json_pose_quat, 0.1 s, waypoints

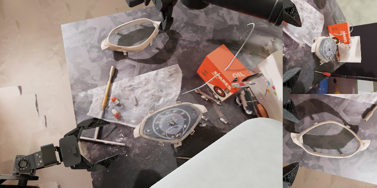R 623 -116 98, 15 13 -98, 96 20 17, 92. L 255 114 87, 3 -96 -29, -100 -1 -7, 92. Camera 170 60 783, 27 -8 -96, -28 -96 0
{"right": {"position": [0.623, -0.116, 0.098], "rotation": [0.019, 0.627, 0.773, 0.097], "gripper": 0.092}, "left": {"position": [0.255, 0.114, 0.087], "rotation": [0.399, 0.558, -0.580, 0.440], "gripper": 0.092}}

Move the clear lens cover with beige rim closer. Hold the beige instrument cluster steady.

{"right": {"position": [0.623, -0.113, 0.095], "rotation": [0.003, 0.615, 0.782, 0.101]}, "left": {"position": [0.245, 0.108, 0.084], "rotation": [0.401, 0.554, -0.586, 0.435]}}
